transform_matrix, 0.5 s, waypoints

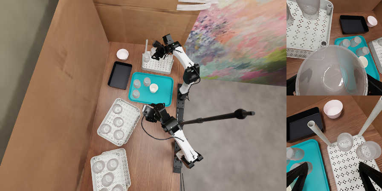R 290 -554 233, 64 -10 -76, -34 -92 -17, 82. L 297 -39 349, 58 -35 -74, -28 -93 22, 71. Camera 314 125 1310, 3 -27 -96, -99 -11 0
right matrix: 0.688 -0.342 0.641 0.290 -0.368 -0.925 -0.098 -0.554 0.626 -0.168 -0.762 0.233; gripper: 0.082
left matrix: 0.767 -0.285 0.576 0.297 -0.083 -0.933 -0.350 -0.039 0.637 0.221 -0.739 0.349; gripper: 0.071

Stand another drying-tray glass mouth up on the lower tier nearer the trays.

right matrix: 0.783 -0.310 0.539 0.272 -0.288 -0.949 -0.127 -0.622 0.551 -0.056 -0.832 0.204
left matrix: 0.640 -0.247 0.728 0.301 -0.122 -0.968 -0.222 -0.021 0.759 0.053 -0.649 0.363; gripper: 0.052
